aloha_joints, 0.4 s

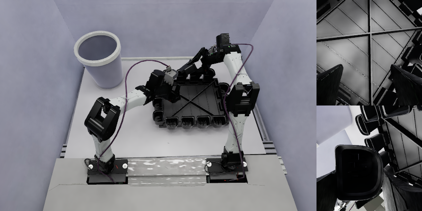R joints 2 128 127 -59 -45 45, 492 -150 220, 32 70 -64, -36 -53 -77, 60. L joints -38 106 73 0 19 -7, 361 -52 146, 42 -75 -52, -74 -61 29, 78. Camera -169 45 960, 49 0 -87, -2 -100 -1
[-0.671, 1.850, 1.266, 0.003, 0.340, -0.129, 0.91, 0.033, 2.238, 2.213, -1.031, -0.779, 0.790, 0.70]

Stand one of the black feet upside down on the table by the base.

[-0.474, 1.446, 0.687, 0.696, 0.278, -0.748, 0.99, 0.281, 2.312, 2.241, -1.097, -0.985, 1.361, 0.23]
